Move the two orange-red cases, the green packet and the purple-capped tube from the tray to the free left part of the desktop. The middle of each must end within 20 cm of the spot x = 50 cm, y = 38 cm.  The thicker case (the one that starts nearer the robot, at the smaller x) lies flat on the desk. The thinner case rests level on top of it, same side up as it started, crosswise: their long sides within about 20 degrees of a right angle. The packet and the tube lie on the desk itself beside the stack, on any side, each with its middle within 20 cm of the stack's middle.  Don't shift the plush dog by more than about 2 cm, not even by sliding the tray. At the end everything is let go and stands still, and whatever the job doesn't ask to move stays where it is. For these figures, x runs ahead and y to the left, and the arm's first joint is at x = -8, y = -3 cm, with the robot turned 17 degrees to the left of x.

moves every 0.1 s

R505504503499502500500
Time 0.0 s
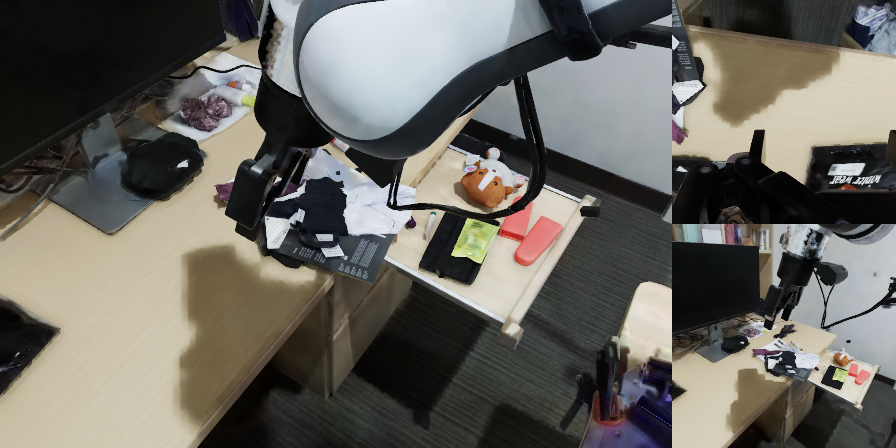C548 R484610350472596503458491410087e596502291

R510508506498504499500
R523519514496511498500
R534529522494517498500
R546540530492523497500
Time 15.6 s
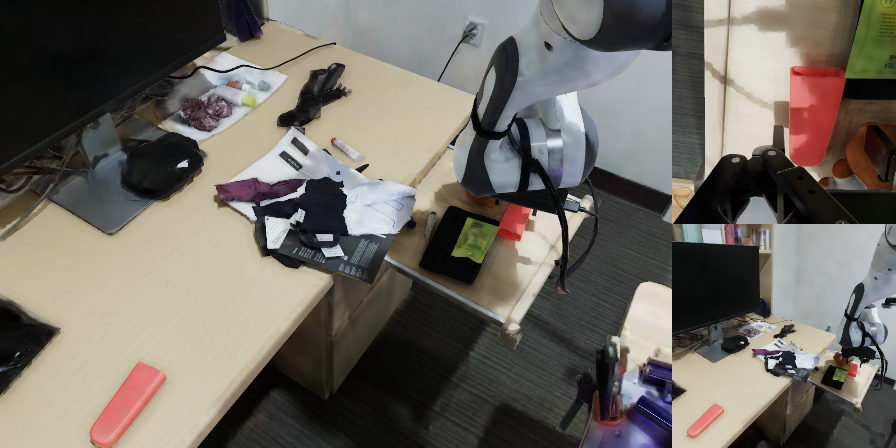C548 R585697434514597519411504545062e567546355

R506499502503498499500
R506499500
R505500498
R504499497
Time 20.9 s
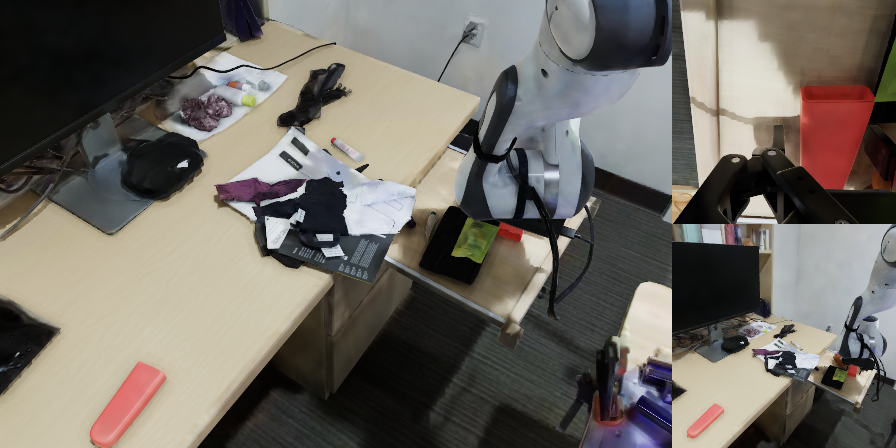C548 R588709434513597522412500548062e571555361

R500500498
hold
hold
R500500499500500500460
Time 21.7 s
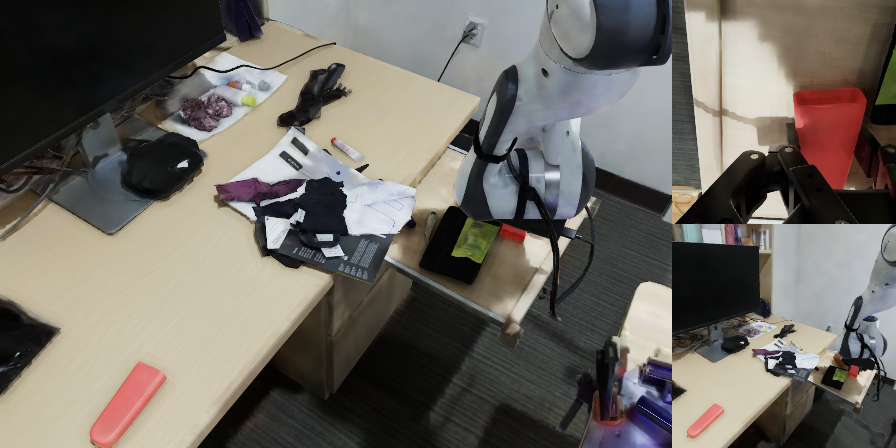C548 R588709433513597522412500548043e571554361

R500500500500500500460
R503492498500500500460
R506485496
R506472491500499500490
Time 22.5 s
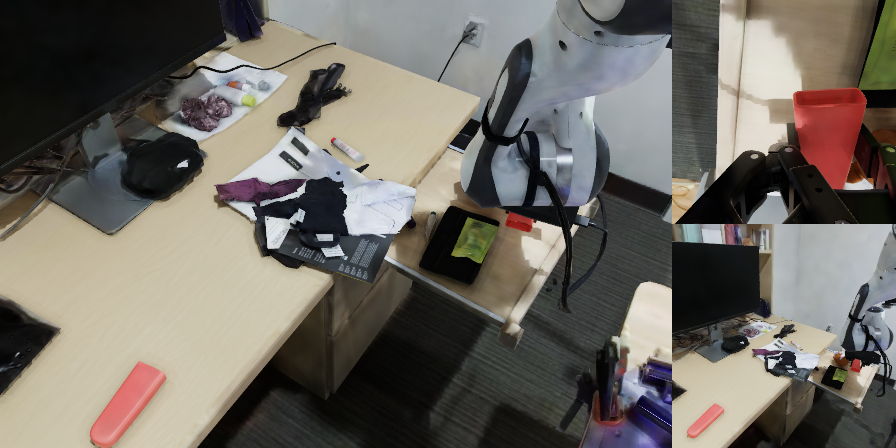C548 R585696428511597523410500543043e570542354

R431454453495478501490
R425459451495476501490
R425462451496475501490
R428465453496474501490
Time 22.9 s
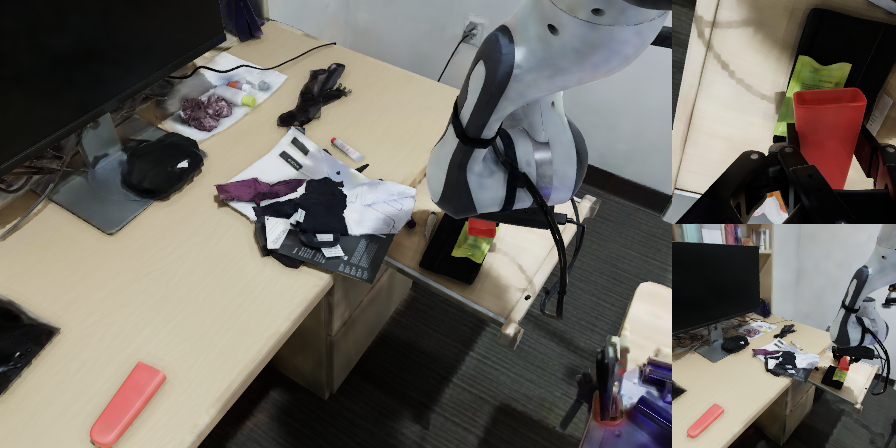C548 R561685414504598521403500523043e564530341

R429467454497474502490
R429470456497474502490
R428473456498474502490
R426478457498474501490
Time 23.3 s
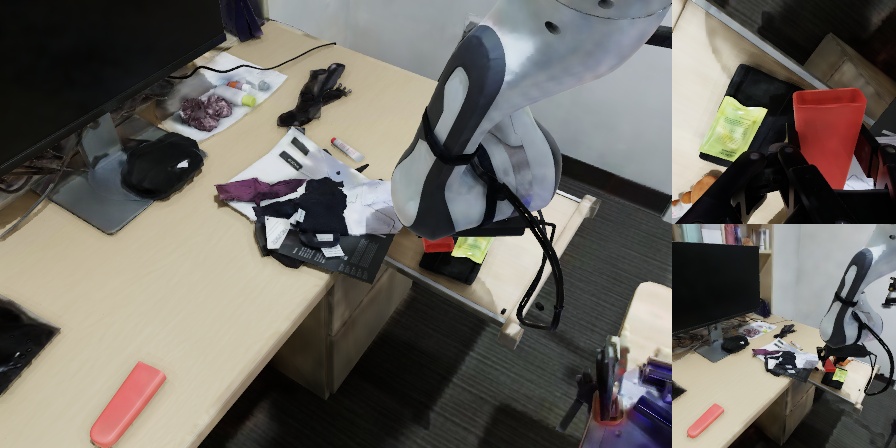C548 R541678402498598519400498501043e562523331

R424482457498473501490
R422487457498473501490
R422490458499473501490
R423492459500473501490
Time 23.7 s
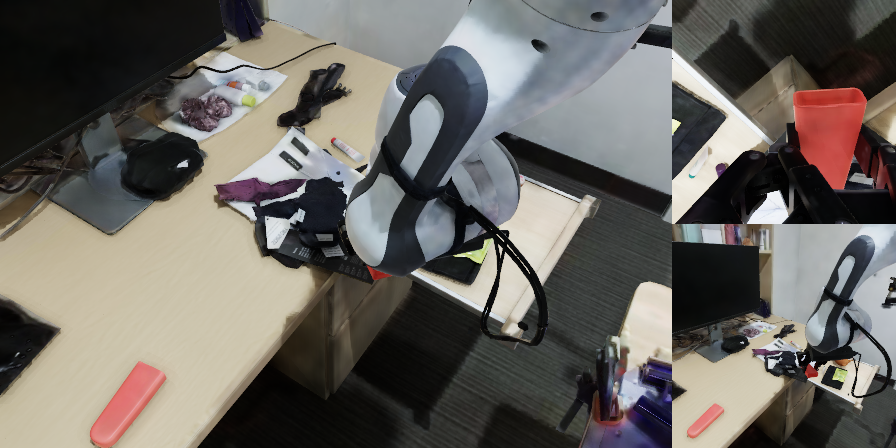C548 R515673384491598516404496473043e558519321

R422493461500473500490
R420494462500473500490
R418494464501474501490
R416495464501474501490
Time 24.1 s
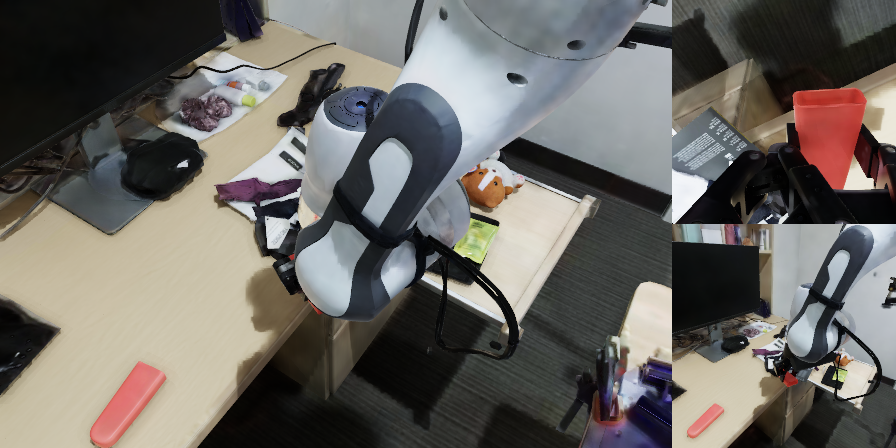C548 R493671369486598512414494450043e553519315

R416497464502474501490
R416500464503474501490
R415503465503474501490
R414506464504474501490
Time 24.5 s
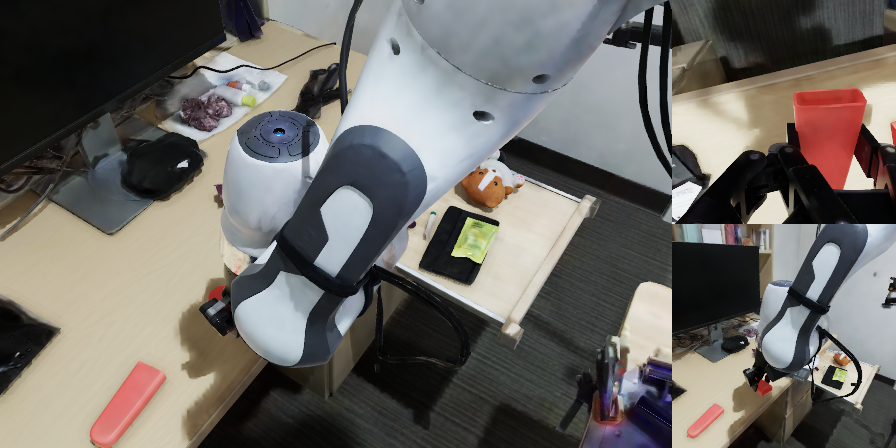C548 R473667355482598510426493433043e549520310

R413507465504474501490
R415510467505475501490
R418513469505477501490
R430520476504480500490
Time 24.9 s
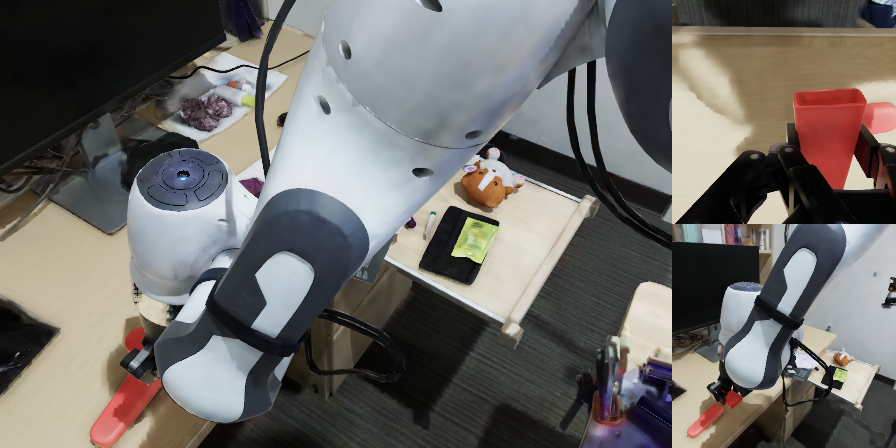C548 R449667339477597509446495416043e541526306

R440525483504483500490
R457536493503488500490
R469545501503492500490
R479545506502495500490
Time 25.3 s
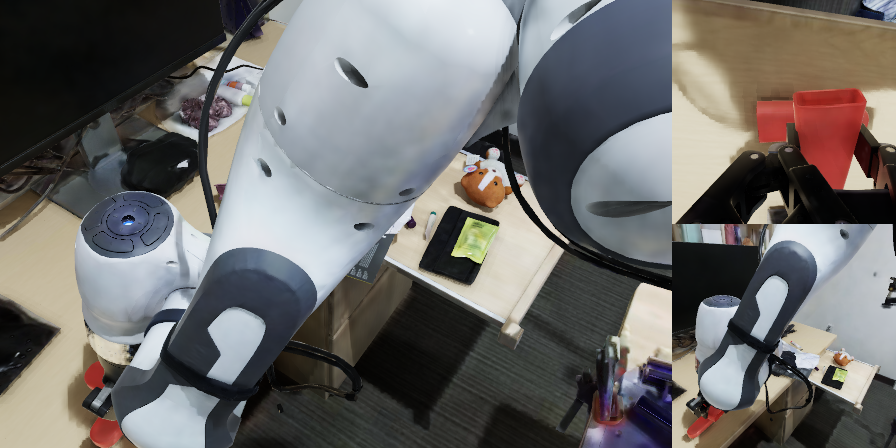C548 R439674334477597508455496411043e534533305

R483540507502496500490
R484531508502497501490
R485524507502497502490
R485516507502497502490
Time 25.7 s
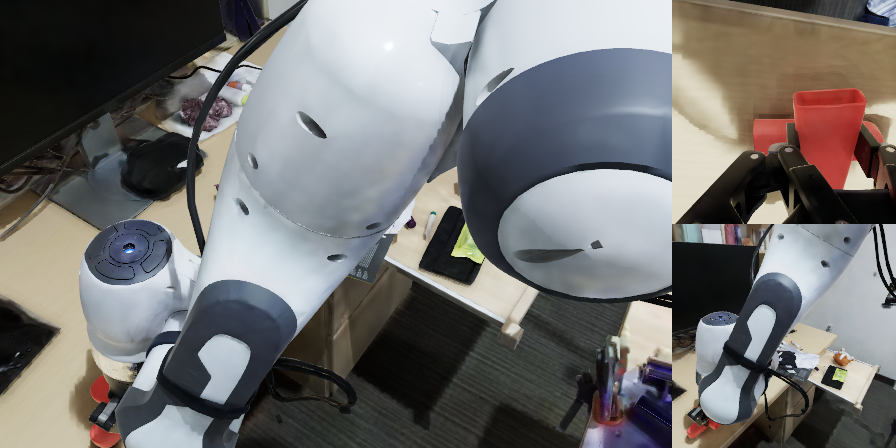C548 R438682334478597508456497410043e530539306

R487511507502497502490
R487508506502497502490
R488506506502497502490
R489507506502497502490
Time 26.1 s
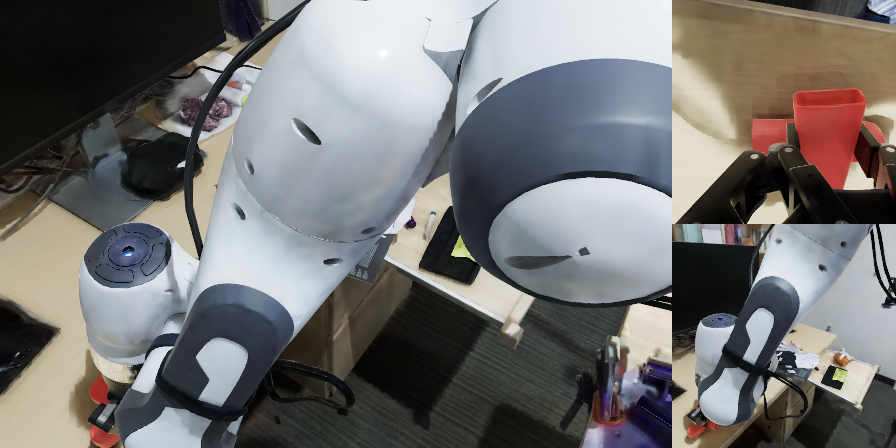C548 R438683334477597508456497410043e529540306

R489507506502498502490
R491507505
R493506505
R496504504
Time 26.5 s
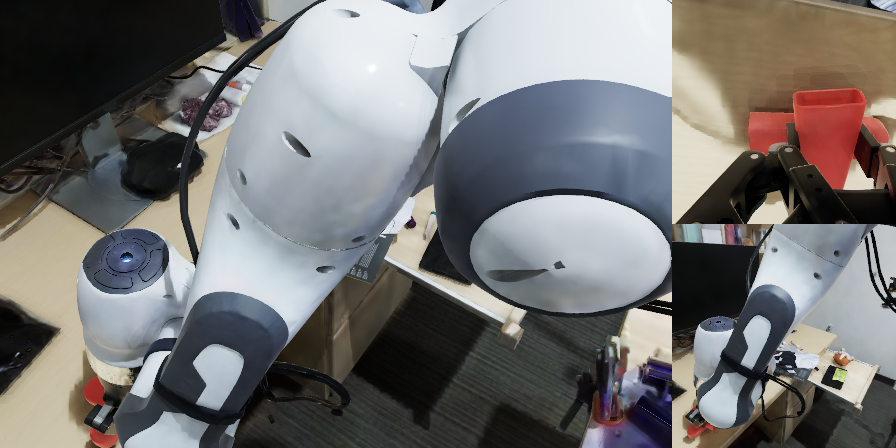C548 R435684335476597509458498409043e528542306

R498501502
hold
R502499500
R503499499
R503499499
R502499499
R503499499
R502499499
R502499499
R503499499
R503499499
R502499499
R502499499
R502499499
R502499499
R502499499
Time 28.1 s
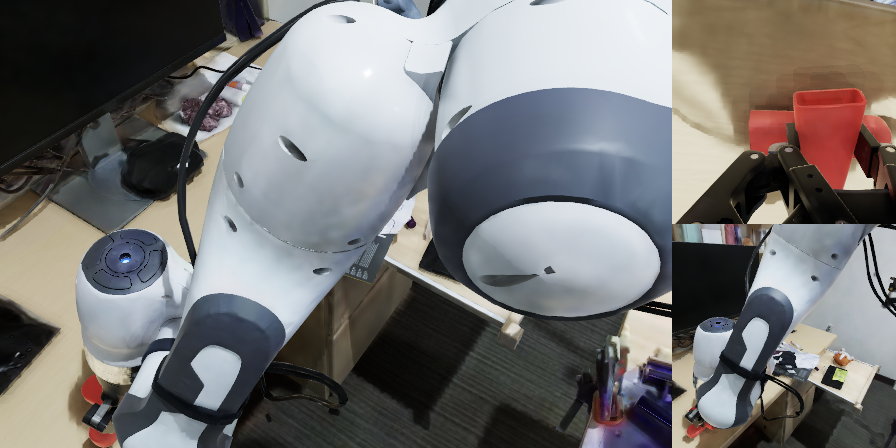C548 R435684336475596509458498409043e527543306

R502499499499500500532
R502499499499500500532
R503491499499500500532
R502483499500500500524
